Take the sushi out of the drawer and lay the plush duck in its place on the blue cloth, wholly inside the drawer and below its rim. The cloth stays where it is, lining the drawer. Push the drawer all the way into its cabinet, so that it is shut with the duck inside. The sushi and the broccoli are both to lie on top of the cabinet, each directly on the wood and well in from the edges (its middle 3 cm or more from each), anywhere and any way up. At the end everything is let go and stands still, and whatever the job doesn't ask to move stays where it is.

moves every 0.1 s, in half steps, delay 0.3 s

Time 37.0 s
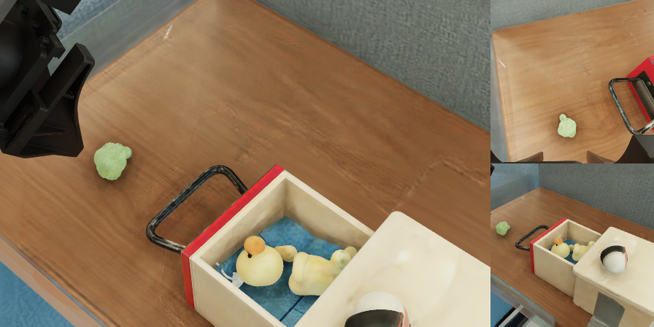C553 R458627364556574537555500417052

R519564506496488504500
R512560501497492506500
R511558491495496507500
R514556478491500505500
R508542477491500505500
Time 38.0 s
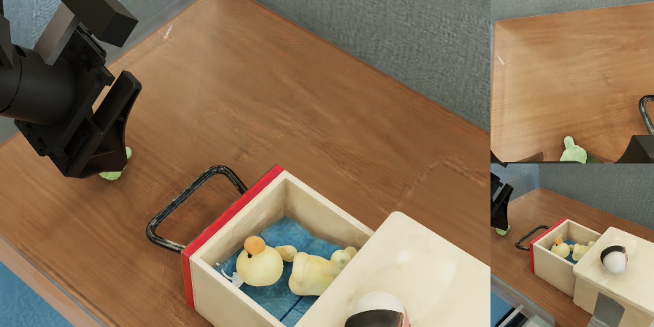C553 R465641368554573542562498422052

R502524478492500505495
R502524478492500505495
R501522476491500505490
R502514482492502503490
R500494480492502501490
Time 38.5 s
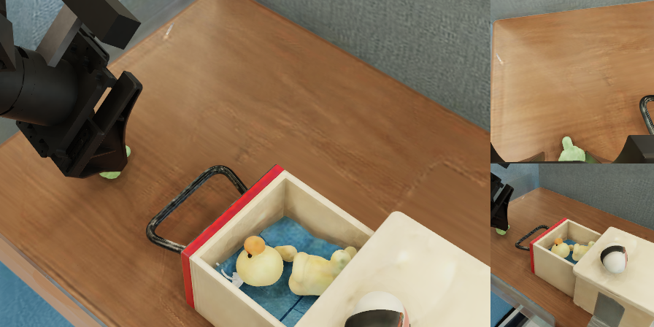C553 R465642366553574541562498422045

R499480472488502499490
R495452470490502499490
R491424471490502501490
R487410489500502502490
R483404514512502503490
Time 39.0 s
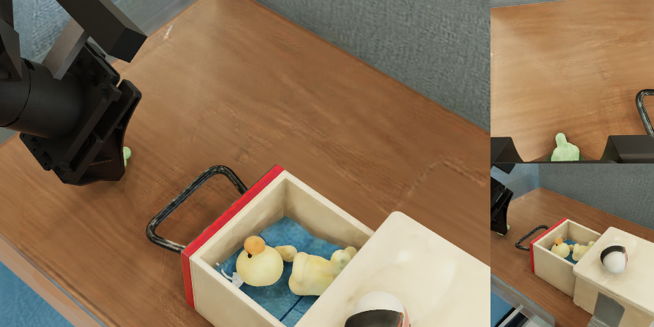C553 R466644364553576537562494422028

R485428514512502503490
R488454501508502503495
R493468495504502502495
R493470495504502502495
R494470497504502502505
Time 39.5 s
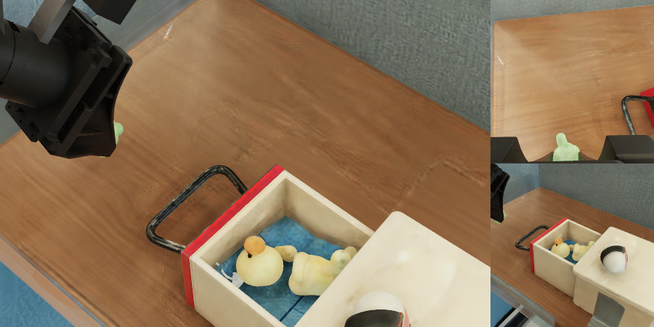C553 R465634364553576538562495422026

R494470497
R494472501506502501500
R494478505
R496488504
hold
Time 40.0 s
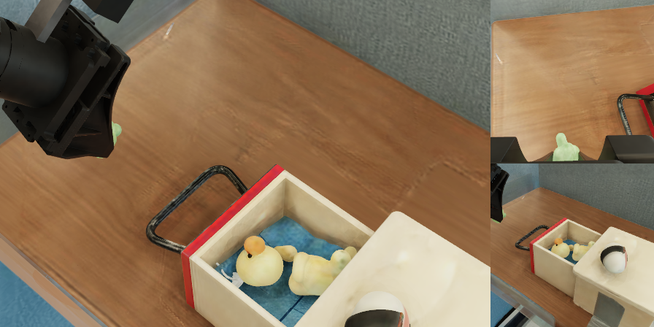C553 R464632363553576538562496422026

hold
hold
hold
hold
R513494487496502498500
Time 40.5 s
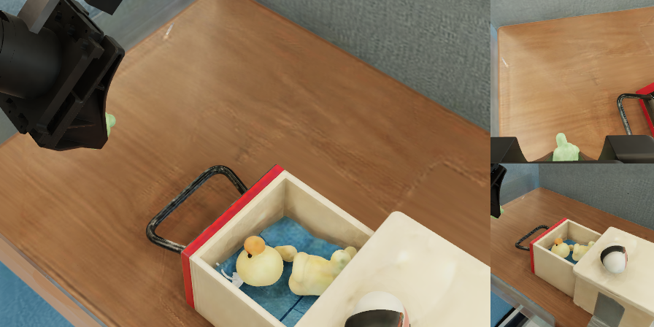C553 R464630363552576538562497421026

R521486474492504497500
R541464455490508497500
R556444441490510497500
R575424435492516499500
R583414430492516499500
R585418430492514501500
R585428430490510501500
R579452433490506503500
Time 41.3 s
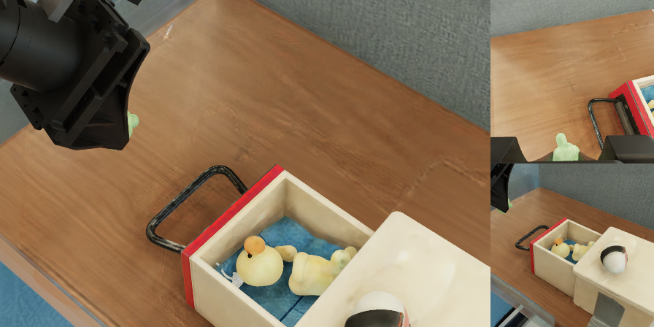C553 R474618355556576533554497416026

R572470440490502503500
R559484449490500503500
R557492451492498503500
R561496451492498505500
R567498450494500505500
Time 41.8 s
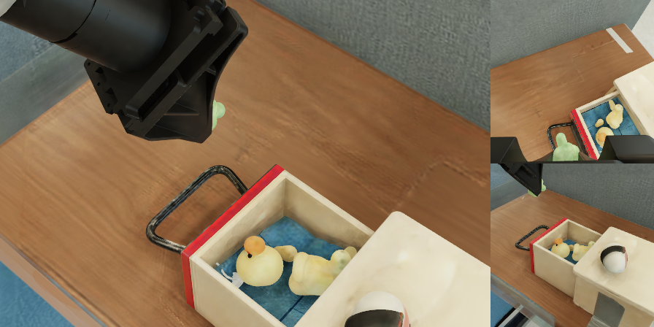C553 R491605344561575527542499409026

R569504452496500502500
R568508456498498502500
R568510462500498500500
R548512481
R548516483502496500500
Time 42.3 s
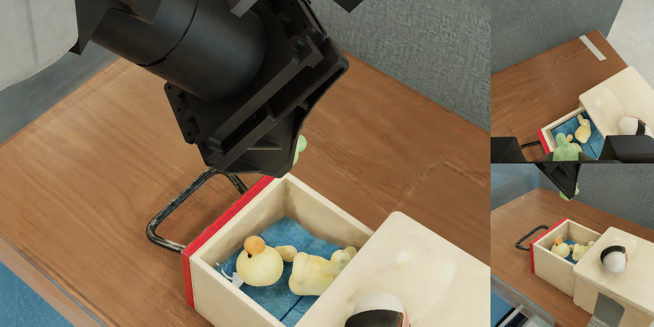C553 R505601333562576521534498406026

R558520477502498498500
R573522468504502498500
R560520475
R558526479502500498500
R562534477502502498500
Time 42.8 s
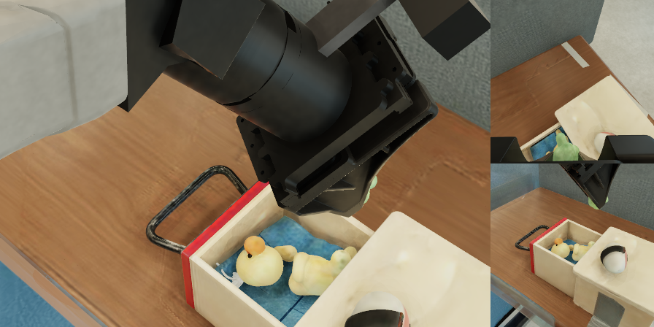C553 R517601324564575516527498404026

R571542468502506498500
R568558464498510500500
R558564476498506500500
R545562485498504502500
R531560493
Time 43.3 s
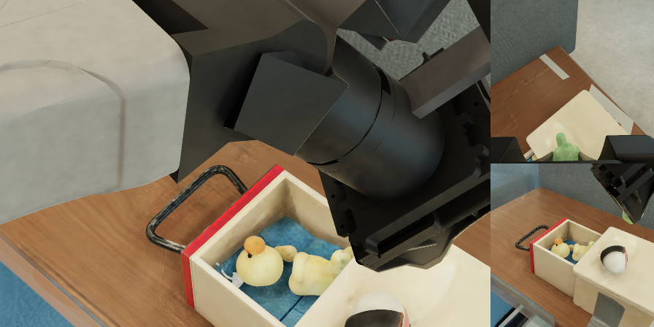C553 R528603316567574511517500401026

R522554498
R514554500498496502500
R510550499
R512540501
R508540499
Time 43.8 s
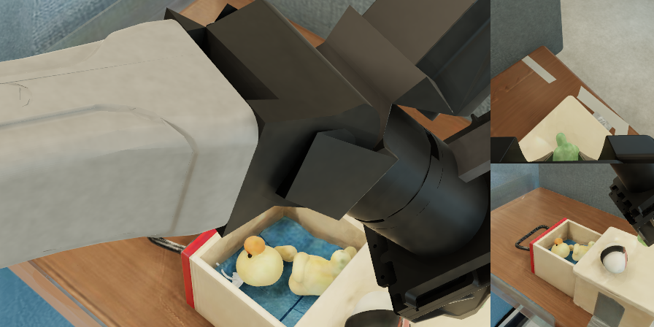C553 R532610313567574508513499401026

R506542499496496504500
R502548496497496506500
R502546496497496506500
R502542496497496506500
R504536498497496506500
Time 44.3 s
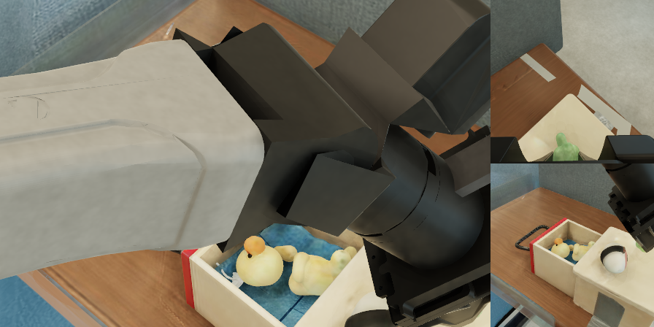C553 R532613313566574508512499401026

R504534500496496504500
R504532500496496504500
R504532500
R504532500498496504522
R504528498498496504522
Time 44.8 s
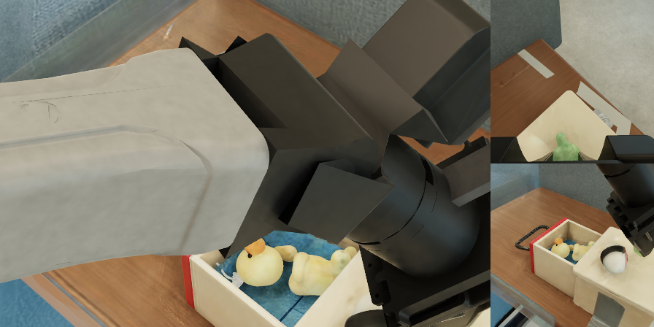C553 R532614313566575507512499401026

R502516500498498502514
R504502502
R502498504
hold
hold
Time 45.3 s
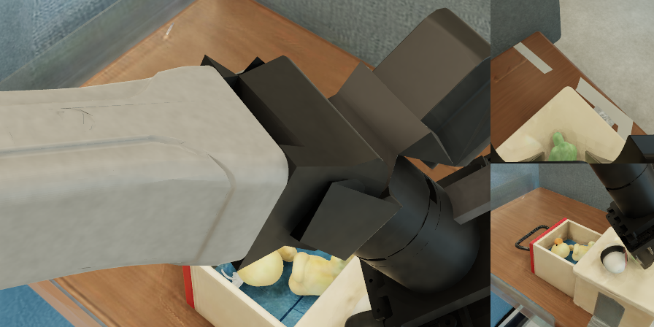C553 R532618312564577507513498401048

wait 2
R491494493498500504500
R485486488497502508500
R473468491495506509500
R463450496495510509500
R451430511498514504500
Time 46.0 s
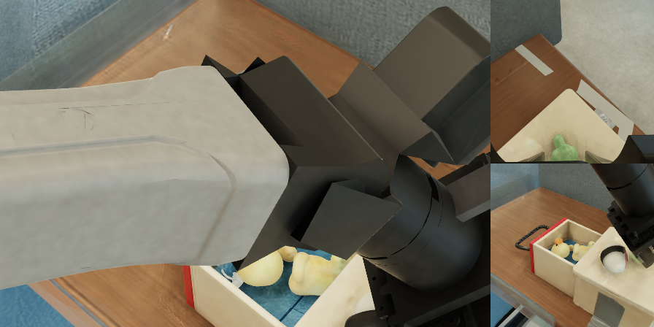C553 R533618312564576507514498401048

R438422523500520500500
R425434528500522498500
R421450529500524496500
R430466518500524496500
R432474518500524496500
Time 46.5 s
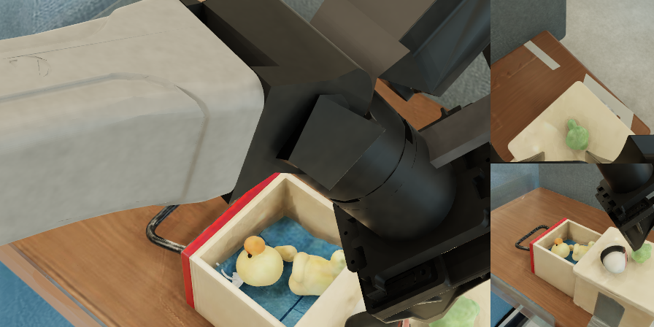C553 R525610319562578506513497401048

R436472521502522496500
R439472531503520494500
R439480535504518496490
R441492535502518496490
R441498535502518498500
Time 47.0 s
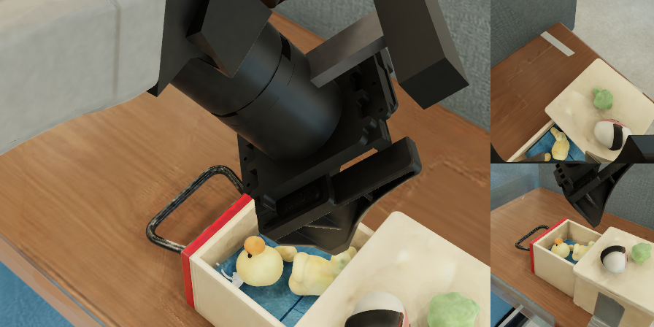C553 R510607329563578505511498401048

R442502537502516496493
R446504540504516496490
R446508542506514495500
R450516540506514495491
R452520540504512496489
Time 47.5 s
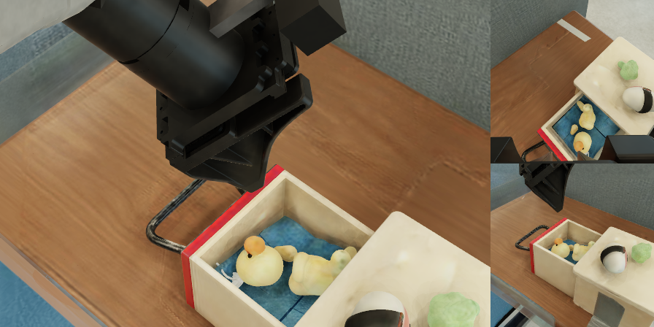C553 R496610340562578505510499400028

R458520535504510496500
R473508527504510496500
R480504520504510496489
R484500520504508496490
R484500518502506496500
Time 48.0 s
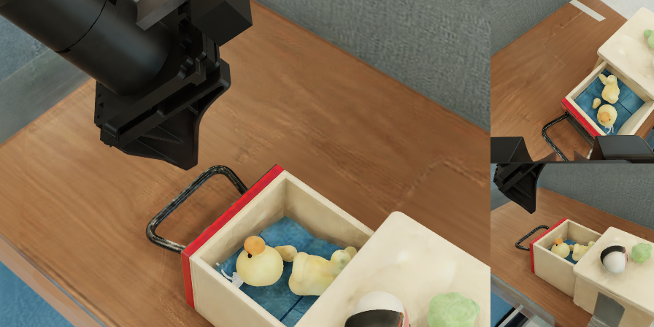C553 R485618348561579505510498400020

R486500516501504494500
R489496513501504494500
R493492511503504494500
R493492513501504494491
R495492513501504494491
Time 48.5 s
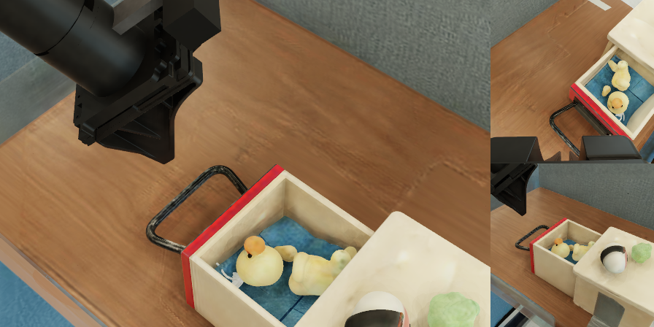C553 R481622351561579504509498400009

R493494513499502494500
R495494509
R499488506
R503484506501502494500
R505482506501504494500
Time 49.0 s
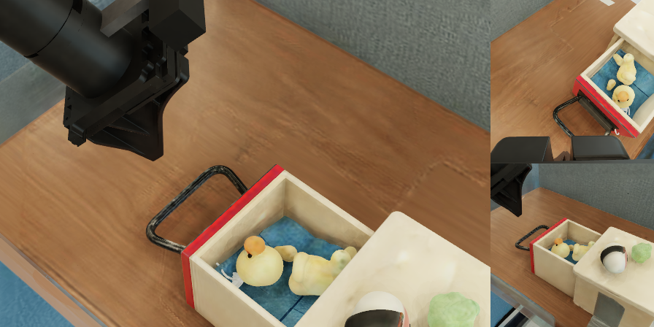C553 R479624352561579503510496401000

R505482506501504494500
R505484506501504494500
R504486500
R504492496
R501498494
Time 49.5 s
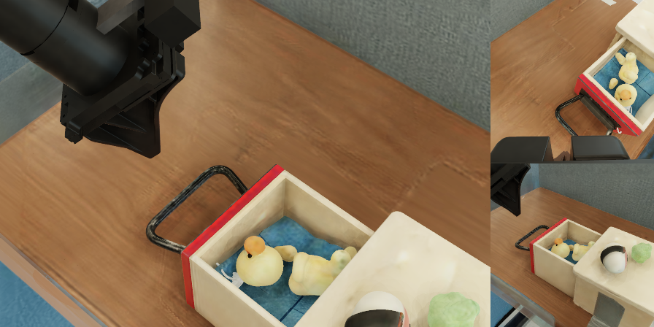C553 R478623354562578504510498400000

hold
hold
hold
hold
hold
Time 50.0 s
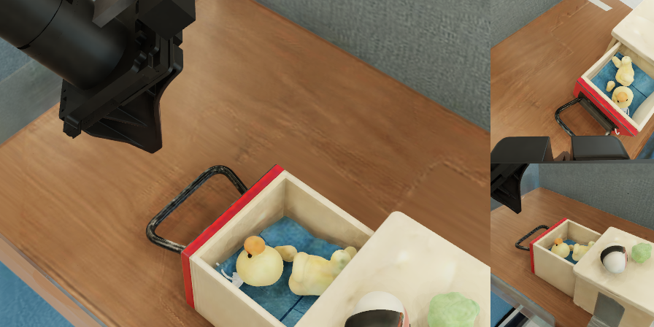C553 R479622353563577503508496400000

R494512517506500501500
R487526530510500501500
R484552536512500501500
R483574542514498502500
R488568534512500503500
R503564510506498501500
R515556494506496501500
R537542472504492502500
